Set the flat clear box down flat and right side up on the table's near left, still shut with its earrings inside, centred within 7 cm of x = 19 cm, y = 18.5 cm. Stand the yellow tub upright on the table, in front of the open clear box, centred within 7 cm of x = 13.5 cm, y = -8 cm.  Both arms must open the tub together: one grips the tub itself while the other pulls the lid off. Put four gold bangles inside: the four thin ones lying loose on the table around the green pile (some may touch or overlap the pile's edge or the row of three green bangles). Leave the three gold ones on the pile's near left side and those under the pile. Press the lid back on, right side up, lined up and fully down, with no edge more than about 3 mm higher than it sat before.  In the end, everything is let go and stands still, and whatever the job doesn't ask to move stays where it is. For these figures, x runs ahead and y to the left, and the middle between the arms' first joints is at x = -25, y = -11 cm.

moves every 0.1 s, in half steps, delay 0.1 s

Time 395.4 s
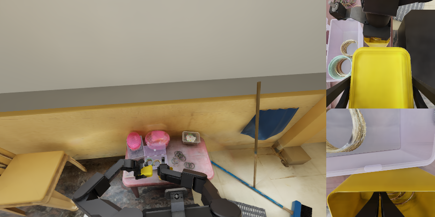C546 R498816358499599513600500506003e563753330 L464782350557582506510500401089e389716296

R506516482
R505514484
R505510490
R504504496
R502502498
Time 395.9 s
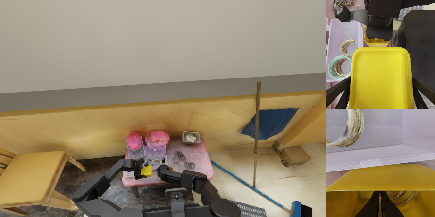C546 R498817357499599511600500505003e563754329 L464782350557582506510500401089e389716296

hold
R502502500500500500518
R502502500500500500518
R500502498500500500512
hold
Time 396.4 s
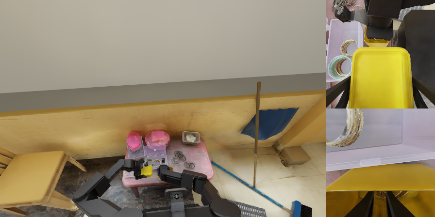C546 R498818356499599511600500505018e563754329 L464782350557582506510500401089e389716296

hold
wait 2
R499476506
R499454510504500500500
R495430516512496501500
